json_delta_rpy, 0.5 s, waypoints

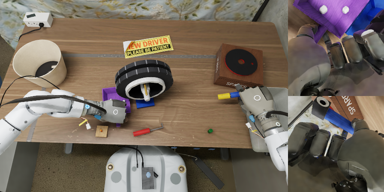R 484 -391 124, 54 -22 -81, -84 -14 -52, 18, tips -33 -159 232, -32 -188 233, -9 -152 134, 12 -153 130, 32 -156 123. L 415 126 26, 37 5 -93, 14 -99 0, 15, tips -50 156 225, -51 182 227, -23 155 128, -2 156 126, 18 165 120. Camera 163 4 823, 41 0 -91, 0 -100 0

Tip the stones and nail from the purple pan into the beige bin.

{"right": {"position": {"x": -12.8, "y": 59.2, "z": -13.4}, "rotation": {"roll": -3.0, "pitch": 5.9, "yaw": 21.7}, "grip": 0.00}, "left": {"position": {"x": -0.5, "y": -0.6, "z": 0.0}, "rotation": {"roll": 0.0, "pitch": -0.2, "yaw": 0.1}, "grip": 0.00, "index": {"index_x": 0.0, "index_y": -0.1, "index_z": 0.0}}}
